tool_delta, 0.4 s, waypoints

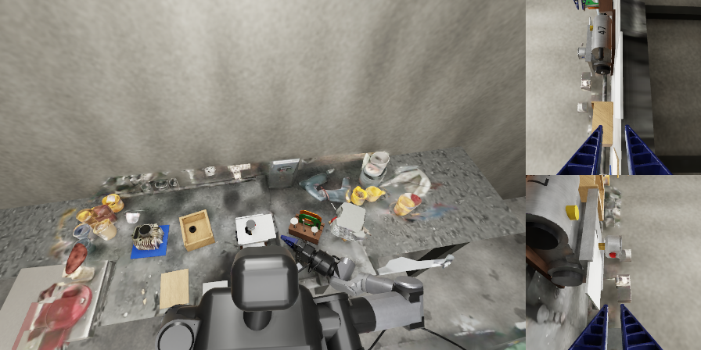R 73 1039 469, -86 2 51, -2 -100 0, 14. L -279 1146 162, 51 3 86, 3 100 -5, 25. Camera 1155, -1 78 62, 100 1 0

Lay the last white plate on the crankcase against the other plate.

R500500500500500499502 L505506501503500505501
